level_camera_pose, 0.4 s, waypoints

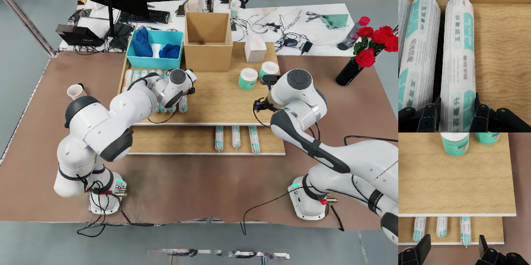R 294 842 542, 2 95 31, 100 -1 -3, 70. L -97 1043 784, -1 90 43, 100 0 0, 41. Camera 1223, -1 89 45, 100 1 0
R574710386502595531600499497070 L476761446499590543600500500041

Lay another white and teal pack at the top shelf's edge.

R562715374501594535600500499070 L477760448494591541600506500052
